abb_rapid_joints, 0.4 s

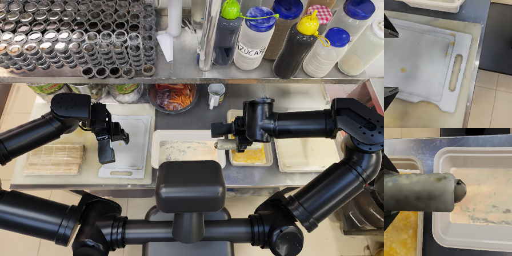R joints 58 -129 -58 -137 -66 68 31, 327 -209 147, -1 -1 -100, 100 0 -1, 40. L joints 37 113 29 -122 -4 -34 -67, 330 278 174, 0 0 -100, -18 98 0, 66. Camera -16 3 1067, 41 -2 -91, -1 -100 2
T_ROB_R: MoveAbsJ [58.0,-129.3,-58.4,-136.5,-66.0,68.3,30.6], vmax, fine, tool0;
T_ROB_R: g_MoveTo 40.0;
T_ROB_L: MoveAbsJ [36.8,113.2,28.7,-122.4,-4.2,-33.7,-67.1], vmax, fine, tool0;
T_ROB_L: g_MoveTo 65.9;

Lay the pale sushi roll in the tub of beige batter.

T_ROB_R: MoveAbsJ [35.2,-106.3,-26.9,-138.5,-25.3,53.2,60.1], vmax, fine, tool0;
T_ROB_R: g_MoveTo 37.1;
T_ROB_L: g_MoveTo 66.8;
